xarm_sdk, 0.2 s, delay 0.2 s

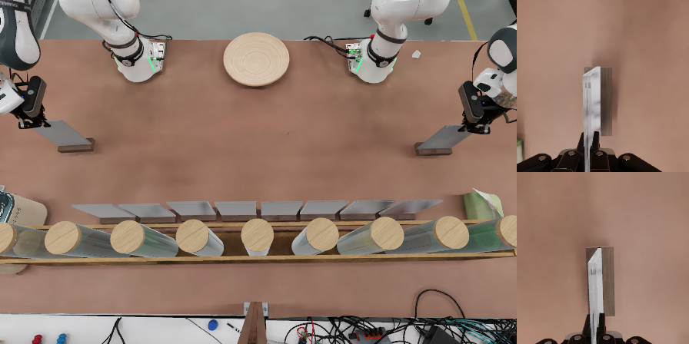R 390 -705 216, 1 1 -100, 100 6 1, 7. L 401 700 218, 1 1 -100, -100 -2 -1, 7. Camera 874 19 1046, -35 0 -94, -1 100 0
right.set_servo_cartesian([390.4, -705.1, 215.9, 179.4, -0.7, 93.4])
right.set_gripper_position(67)
left.set_servo_cartesian([401.2, 700.3, 217.5, -179.7, 0.3, -88.8])
left.set_gripper_position(69)

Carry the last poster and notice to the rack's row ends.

right.set_servo_cartesian([459.6, -687.7, 214.7, 180.3, 0.1, 92.0])
right.set_gripper_position(2)
left.set_servo_cartesian([465.7, 693.5, 215.6, -180.0, 0.0, -88.3])
left.set_gripper_position(4)
